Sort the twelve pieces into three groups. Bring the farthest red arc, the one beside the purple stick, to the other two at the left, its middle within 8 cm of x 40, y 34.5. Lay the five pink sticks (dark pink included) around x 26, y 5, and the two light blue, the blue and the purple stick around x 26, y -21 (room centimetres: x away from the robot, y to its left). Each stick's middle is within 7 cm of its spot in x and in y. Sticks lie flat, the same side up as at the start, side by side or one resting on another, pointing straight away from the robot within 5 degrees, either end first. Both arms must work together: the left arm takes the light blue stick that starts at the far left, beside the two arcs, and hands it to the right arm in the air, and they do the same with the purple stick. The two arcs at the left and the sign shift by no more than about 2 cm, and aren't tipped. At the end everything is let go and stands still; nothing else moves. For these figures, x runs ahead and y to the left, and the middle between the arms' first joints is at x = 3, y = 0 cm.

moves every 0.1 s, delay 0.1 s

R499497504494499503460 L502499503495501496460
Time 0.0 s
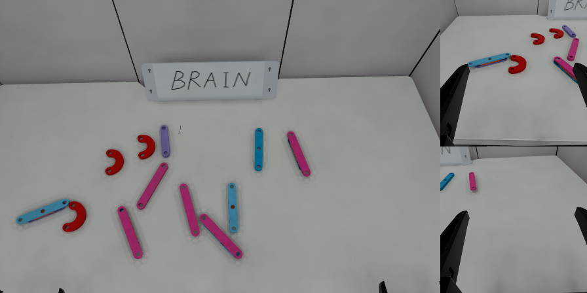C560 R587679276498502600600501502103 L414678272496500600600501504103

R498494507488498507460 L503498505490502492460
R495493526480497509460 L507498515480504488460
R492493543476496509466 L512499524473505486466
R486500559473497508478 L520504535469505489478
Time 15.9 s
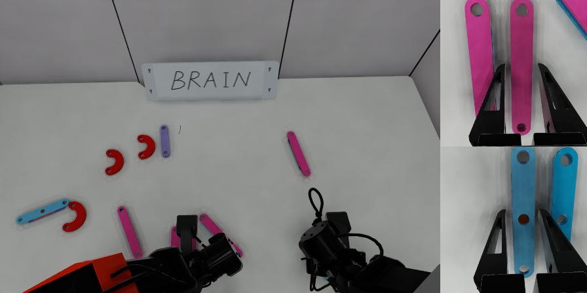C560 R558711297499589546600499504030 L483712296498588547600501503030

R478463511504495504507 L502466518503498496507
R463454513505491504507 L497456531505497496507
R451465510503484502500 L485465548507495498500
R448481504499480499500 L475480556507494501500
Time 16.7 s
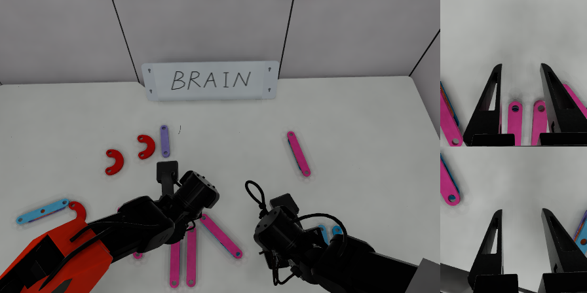C560 R528696301480588543591500542036 L472698327494579561600500509036

R441501510501479500500 L483501564510495500500
R445502509500482500500 L484502559509496500500
R461503504499487499500 L490502543506498501500
R474504502499491499500 L493503529503500501500
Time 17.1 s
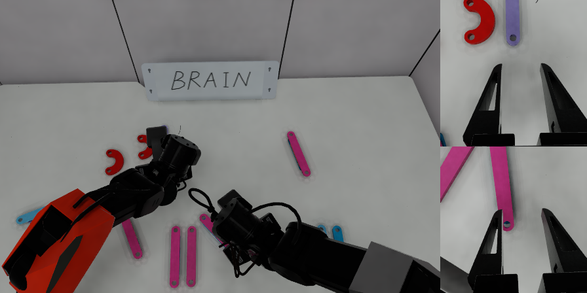C560 R507696303469588537576500565036 L466696350491570571599499514036

R488503500499495499500 L498502514
R494500500 L500501506
R498499499
R498498500
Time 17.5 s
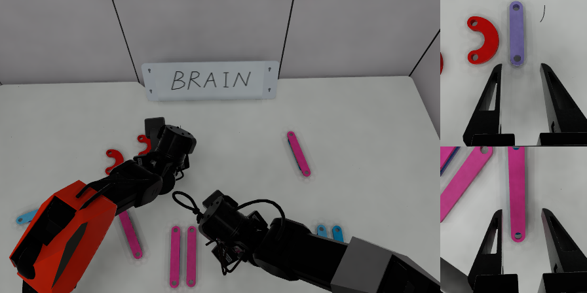C560 R503697303468588534573500569036 L465697355490568572599500513036

R498498500
R498499500
hold
hold
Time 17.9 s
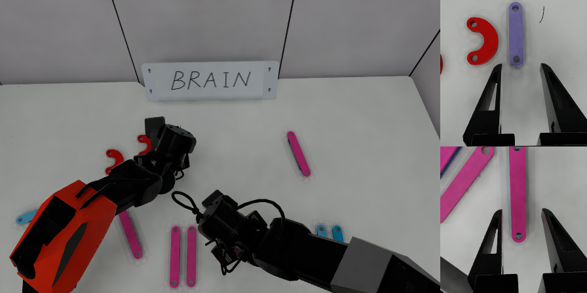C560 R503697303467588534572500569036 L465697355491568572599500513036

R500504500 L500504502
R500508500500500499500 L499508503
R500519502499501498500 L497519507499499501500
R499528503498501497500 L496528510
R498532504 L496534514
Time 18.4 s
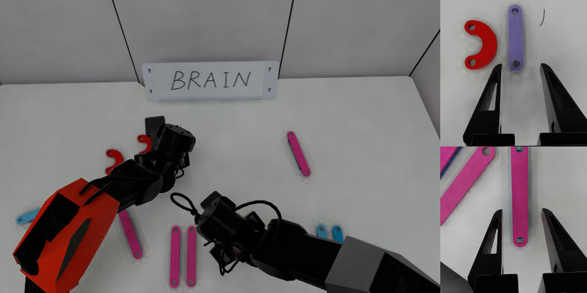C560 R502700304467588534572500569036 L464700358491568573599499513036

R498531506 L497534515
R497524506500500500500 L498527512
R497518506 L500520510
R499511504 L501512507
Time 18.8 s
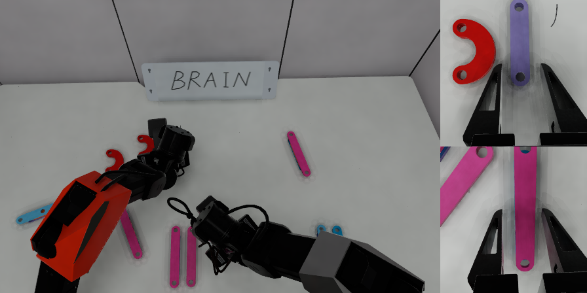C560 R499709305468589533572500570036 L463710362490569572599501514036

R499507504500501500500 L500508505500500499500
R500504503501501501473 L500505503501500499473
R500503503501501501473 L499503502501500500473
R502501502500501500484 L500501500500500500485
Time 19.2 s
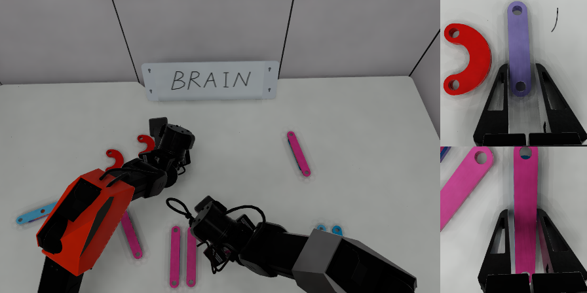C560 R498711306467588534572500570023 L464712365491568573599499514023

R502500501500501500490 L500500499499500500489
R500490503501501501490 L500490501500500500489
R498480504501500502490 L501480502501500499489
R500473503501500501490 L500473501501499499490
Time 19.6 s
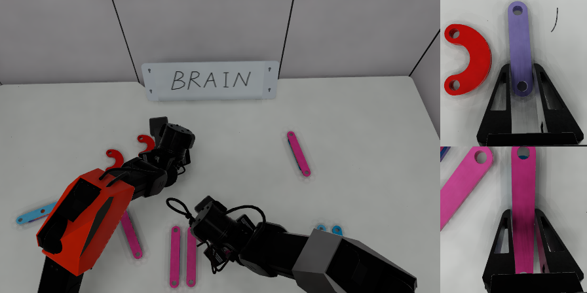C560 R498711306467588533572500570020 L464711365490569572599500513021

R503470501500501500490 L499468499500499500490
R503480501 L500476499
R501489502 L501486500
R501496501 L500495500
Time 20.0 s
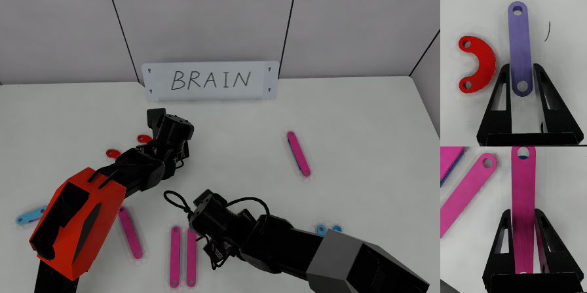C560 R499702306467589533572500570020 L463703365490569572599500513021

R502498501 L500498499
R501499501
R501499502
hold
R500499496500504500490
R499499491500507500490
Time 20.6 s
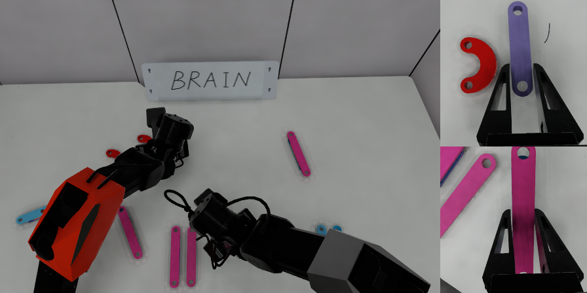C560 R499703306468589533573501568020 L463703365490569572599500513021

R496498485501516500490
R494497481501524500490
R494503480500530500490
R496510482500534500490
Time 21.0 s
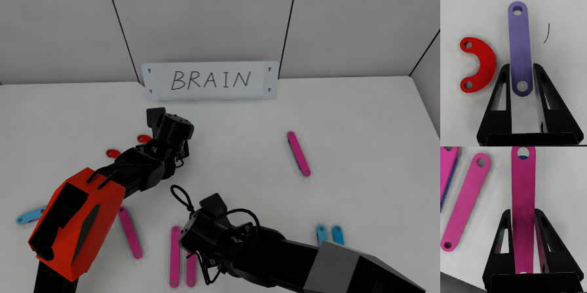C560 R499701302478588542590502543020 L463703365490569572599500514021

R505523485499528496490
R511531488498520494490
R510528493499511496490
R505520497500505498490
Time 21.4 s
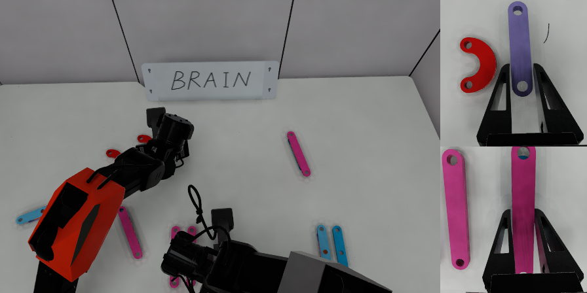C560 R502709297498589546600499506020 L463703365490569572599500514021

R501511499500502500514
R498506500501500500510
R499503500501500500506
R500502499
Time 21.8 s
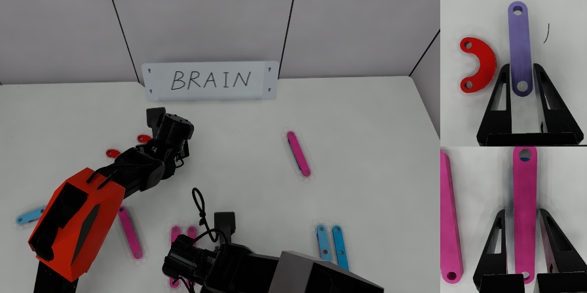C560 R501711297498588547600500503030 L463703365490569572599500514021

R500502499
R500502499
R500502499
R500502499
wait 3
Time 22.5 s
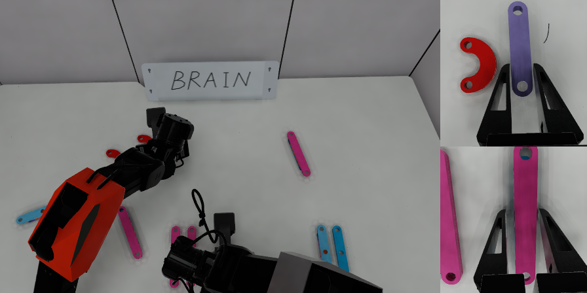C560 R501712297498588547600500504030 L463702365490569572599500514021

hold
R498489501500500501500
R495478503501500503500
R493459509498505509511
R493444513495511514511
R502442518491518517506 L503500491500502501490
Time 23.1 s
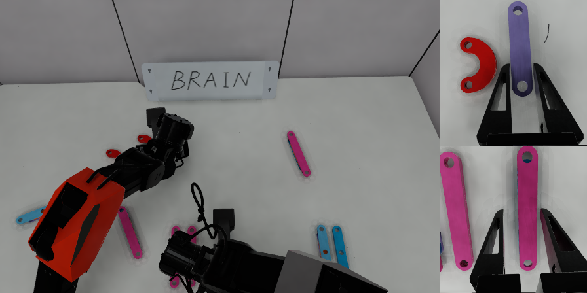C560 R500704297496590544600504500036 L463702365490569572599500514021

R510450518486523518500 L506500482499504502490
R522465522482526517500 L514499463499510503490
R529475526481527517500 L519496451500515504490
R532488527482525515500 L523492443501520505490
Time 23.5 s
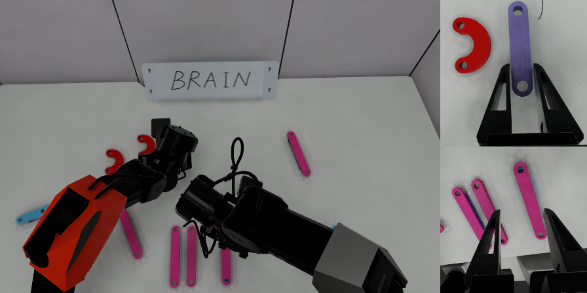C560 R504688303487596525591522466040 L467704356493570571600504506021

R531495527484523513500 L525487445503522505490
R522498520488516510500 L526486447504524504490
R513497516493510508500 L527487447504526504490
R504499507496504505500 L527488447504526505490
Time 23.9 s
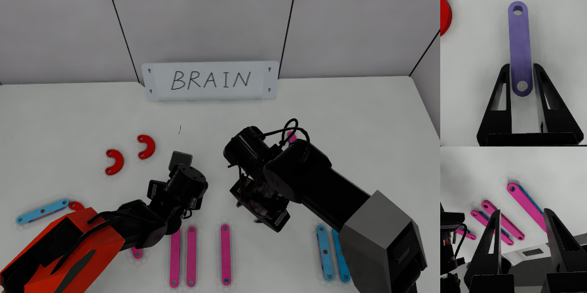C560 R513685312476596510575525438040 L477702335509568572596513476021

R501499501498501503500 L527487447503526505490
L530487445503525504490
L531487443503525503490
L534489447503521503490
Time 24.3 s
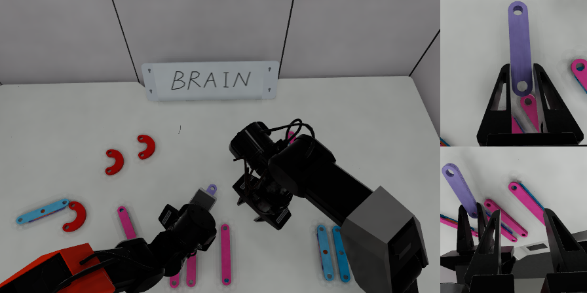C560 R513686312473596508573526436040 L490699313530568567579523442021

L534490452503516502490
L526495476501509502490
L518499498500503501490
L508500508
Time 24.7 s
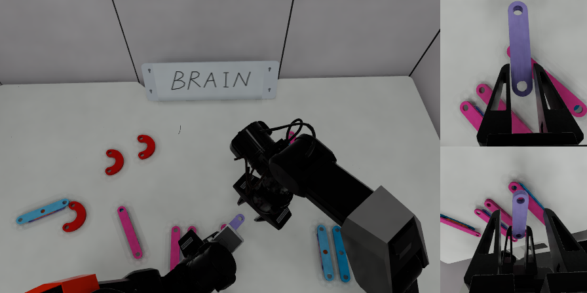C560 R513685313473596508572526436040 L501695302539566564569525433021

L502505504
L500504501
L500503501
L500502502
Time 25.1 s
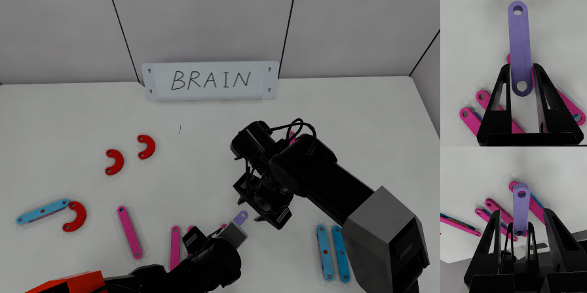C560 R513685313473596508572526436040 L501696303538567564570525433021

L500502502
hold
hold
hold
hold
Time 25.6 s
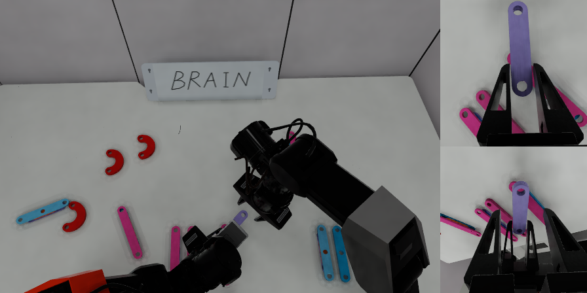C560 R513685313473596508572526436040 L501696303537567564570525433021

hold
R500509498498500499500
R500518497497500498500
R497527497497500498500
R494532498
R493526500499500500500
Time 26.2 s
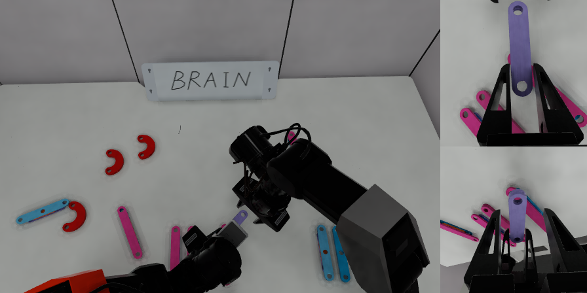C560 R513691313473596507572525435040 L501696303537567564570525433021

R493518502
R494508503501499501469
R496504502501500501469
R498503500500500500482
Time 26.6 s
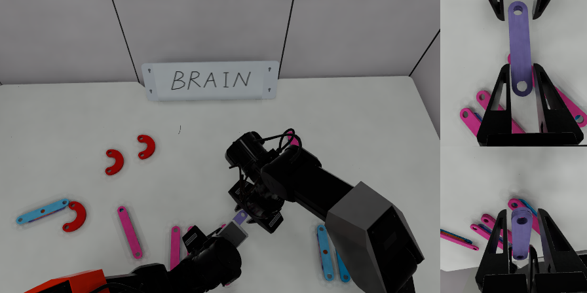C560 R511697314472596507572526435021 L501697303537567564570526433021

R499502499500500499489
R499502499500500500489
R498501499500499500489
R499501499
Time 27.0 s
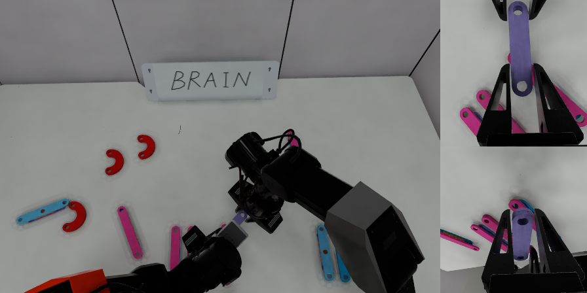C560 R511697314472596507572526435021 L501697303537567564570526433021

hold
R499501499
R499501499
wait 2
L500499499500500500516
L500498499500500500516
L498492495500500500512
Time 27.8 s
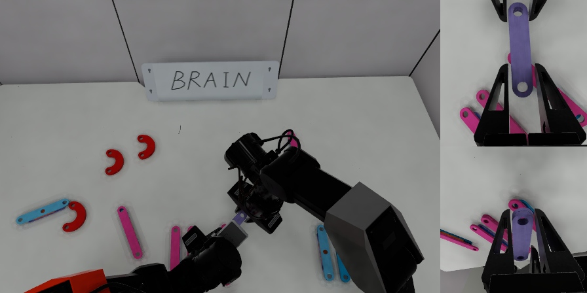C560 R510697314472596507572526436021 L501697303537567564570526433029

L496486491501500499500
R508499507500502500490 L483474497500498498500
R513499513 L470466506498494497500
R528501510499497498490 L458476528496488497500
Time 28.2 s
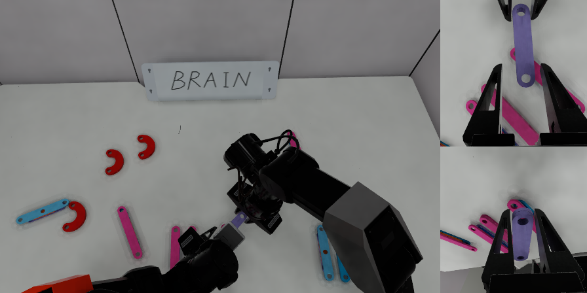C560 R511698314472596507573526436021 L497692302536568564570526434036

R540503504498491496490 L455488543494485498500
R544505494497484493490 L456502552491484500500
R542503489497478492490 L462508553490485499500
R540503484496474491490 L466512555490484499500
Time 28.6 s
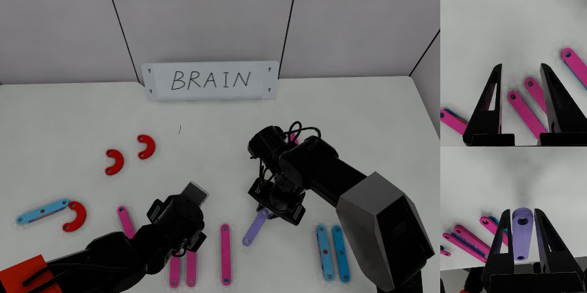C560 R527700315479598499588518456021 L481687319528572563584515447036

R540505481496473489490 L466515554489484500500
R542510478495475489490 L467517554489484500500
R543513475494476490490 L466518554489484499500
R534519480495483493490 L466520554489484499500
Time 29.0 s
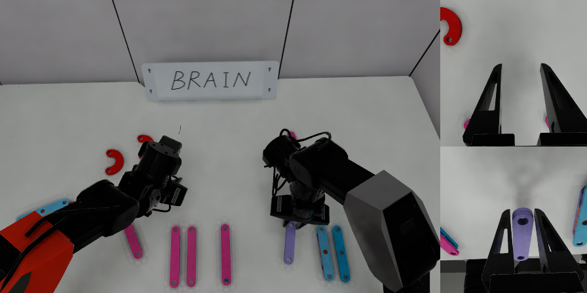C560 R540703308494599489599504489021 L470689337519578560592508461036

R522523488497490496490 L466520555489485499500
R510519497500495498490 L469521548489488500500
R504514502502499499490 L471523542490490500500
R500508505503500500514 L479523525491494501500
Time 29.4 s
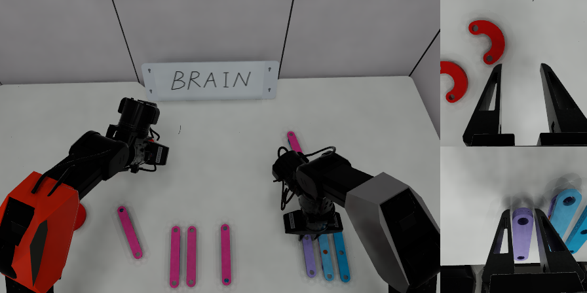C560 R548710305501599486600500503021 L457691356512584553597501477036

R500505504502500500509 L485522511491496502500
R501502502501500500505 L493516501493499502500
L498509500496500501500
L499505498
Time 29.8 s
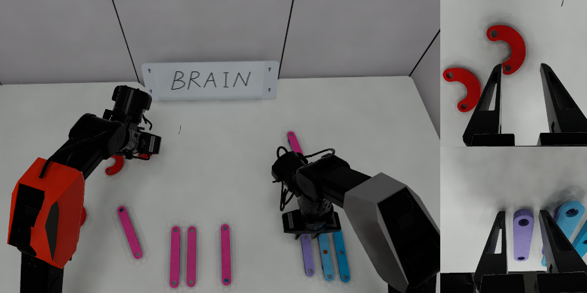C560 R547712306500599488600500503030 L452696361509588547598501481036

L499503498
L499503498
L499503498
L499502499
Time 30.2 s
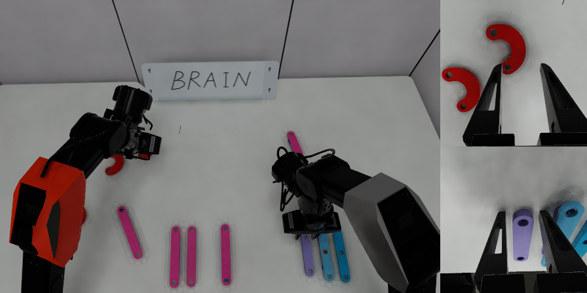C560 R548712306500599488600500503029 L452697360508588546598501481036

hold
hold
hold
hold
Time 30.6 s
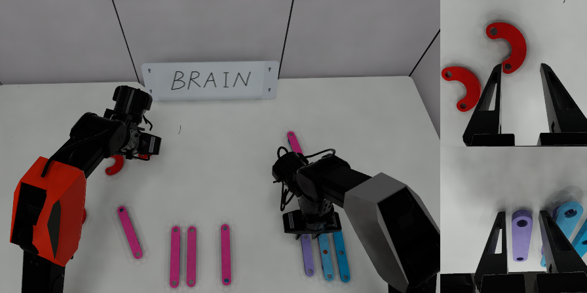C560 R548712306501599488600500503029 L452697360508589546598500481036

R499494502 L500507500
R498488504501500501500 L500513500
R497475512504500502500 L500527502498500500500
R496465518507500503500 L500536505497499501500
R500466529510498502507 L500535508498499501500
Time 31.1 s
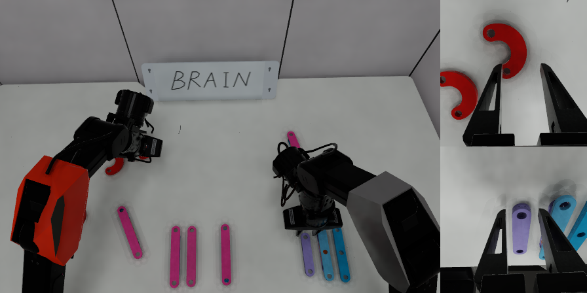C560 R547705309499600491600501503029 L452704362509589546598500481036

R505472535512497501507 L502530509
R507484538513496501500 L502519507501500500500
R508492538514495501500 L501512506
R507498541516494501500 L500507502500500500473
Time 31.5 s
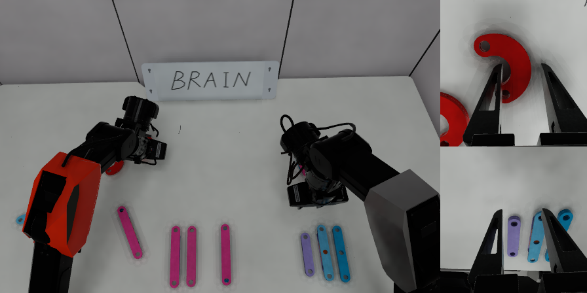C560 R549697323497600509599502511036 L453712364509589545598500482036

R506500544518494502500 L500503502500500500473
R505501545518494502500 L500501502501500500485
R505501545517495502500 L500500502501500500488
R504499544515496502500 L500489503501500500488
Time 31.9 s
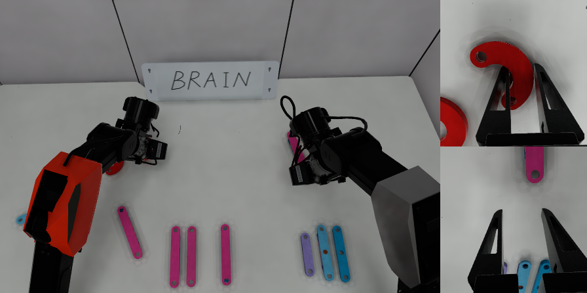C560 R550697339492595530598501520036 L453713365509588546598500482022

R503499540512496501500 L501479505502500500488
R501501530508497501500 L500472503502499500490
R499500523506498501500 L499472498500500500490
R499500512503499501500 L499480498
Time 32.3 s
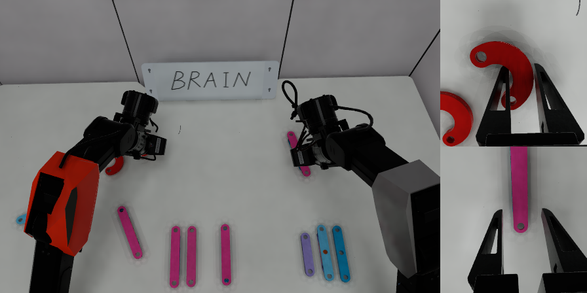C560 R551697354489589545597499525036 L453706365509589545598500482022

R498500505 L500489501
R498500501 L500496500
hold
L500498500
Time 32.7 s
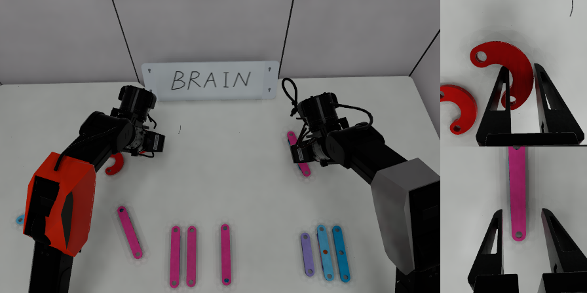C560 R550697355488588546597500525036 L453703365509588546598500482022

L500498500
hold
hold
hold
hold
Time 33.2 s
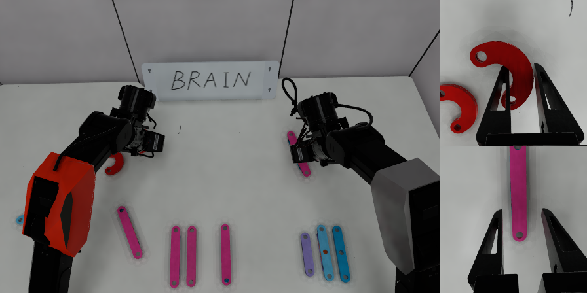C560 R550697355488588546597500526036 L453703365509588546598500482022

hold
R500506501499500500500 L494501494499498501490
R500512501 L488501487498496501490
R500527503498500499500 L477500478497491501490
R500538504496500498500 L468496472498486500490
R500537505497500499500 L463492471500480500490
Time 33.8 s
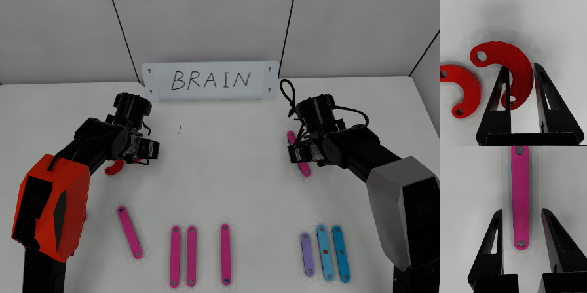C560 R549701357488588546597500526036 L448706359504590542599500489022

R500530507 L462489472502476499490
R500518506 L462490472502475499490
R500511505501500500500 L461492471501475500490
R500505503501500500473 L460499469500476500490
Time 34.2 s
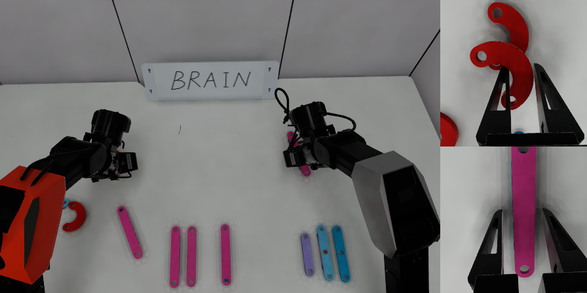C560 R549711359488589545597500526036 L434705347491591541597500523022

R501503500500500500473 L460505468500478500490
R501502499500500500485 L470514475499485500490
R501500500500500500488 L482519485500491500490
R501490501500500500488 L492516496501496500490
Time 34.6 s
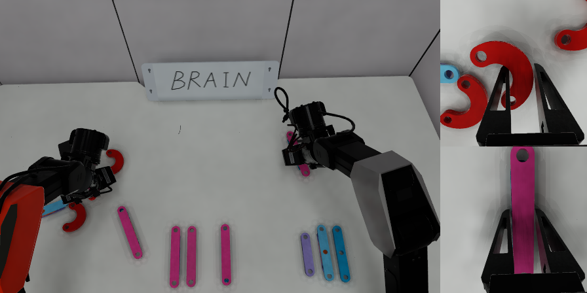C560 R548711360487588546597500526021 L421709336480591537588499548022

R500480503501500500488 L498512501501499500490
R501474501 L500506505502500500514
R502472498500500500490 L500505503501500500508
R502480497 L499504501500500500505
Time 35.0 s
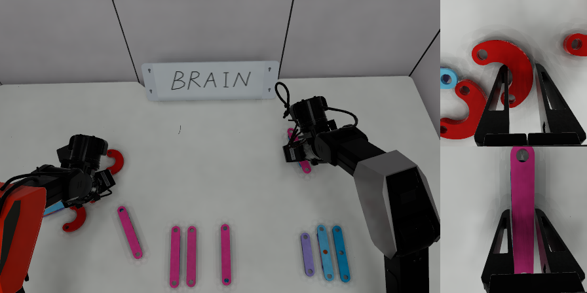C560 R549705360488589545597500526021 L420711336481590539587498549031

R501489500 L499503500
R501497499 L499503500
L500503500
L500503500
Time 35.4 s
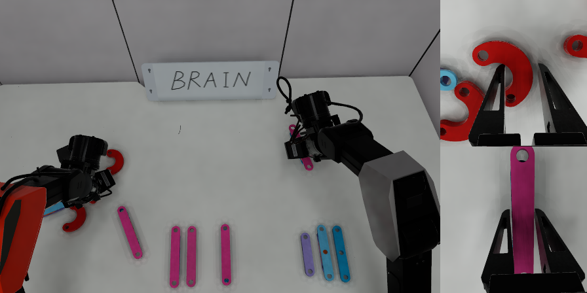C560 R548702360487588546597500526021 L420711336480590539587498549030

hold
hold
hold
hold
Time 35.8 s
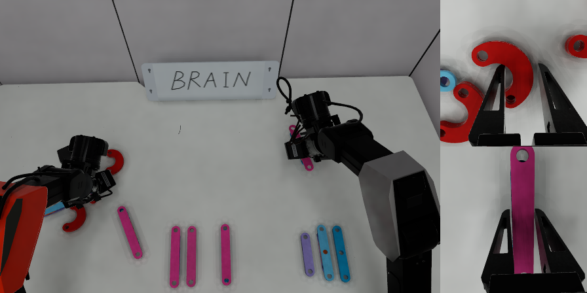C560 R549702360488588545597500526021 L420712336480590539587498549030

hold
R494500493499500499490 L500491502501500500500
R488500486 L501483504502500500500
R472500470 L493470501503503499507
R459501458 L485460496504507499507
R450498451500499500490 L472465487505513499500
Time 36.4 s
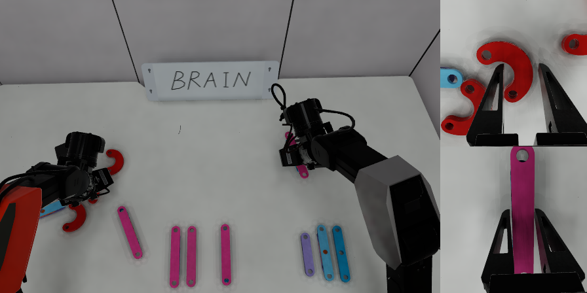C560 R543703353489589544597500524021 L419707336482590539589498545034

R448496451501500500490 L465474480505519498500
R447496451502502500490 L462484480505523498500
R447497450502503500490 L464486486507525498500
R447499449502503500490 L466488491509527497500
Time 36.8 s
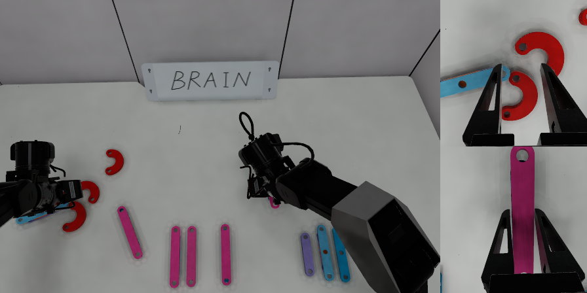C560 R522702332491588547598500518021 L407700329502588548600494508036

R447500449501503500490 L467491492508527497500
R447501449501503500490 L466494493508527498500
R446501451501503500490 L467497493507528499500
R449509450500502499490 L466499494506528499500
